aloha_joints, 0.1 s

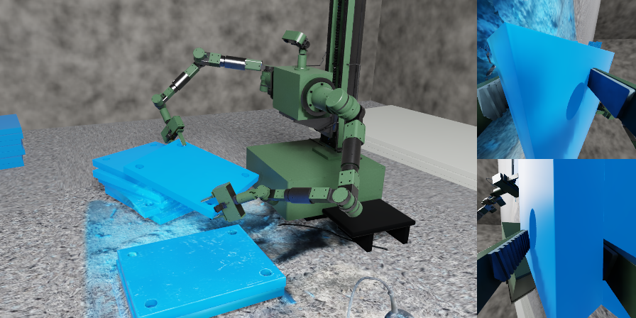R joints 8 63 -60 -57 9 -69 132, 511 -353 261, -19 73 -65, 39 -55 -73, 66. L joints 53 50 -12 -99 -7 16 -137, 510 177 148, 58 -66 -48, 35 -32 88, 79. Camera 938 1742 965, -32 -88 -34, -94 34 0
[0.923, 0.869, -0.211, -1.726, -0.114, 0.287, -2.397, 0.92, 0.140, 1.107, -1.047, -0.991, 0.161, -1.204, 2.309, 0.77]

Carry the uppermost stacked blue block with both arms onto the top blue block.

[0.916, 0.870, -0.210, -1.725, -0.119, 0.279, -2.394, 0.78, 0.145, 1.098, -1.040, -1.005, 0.163, -1.192, 2.293, 0.65]
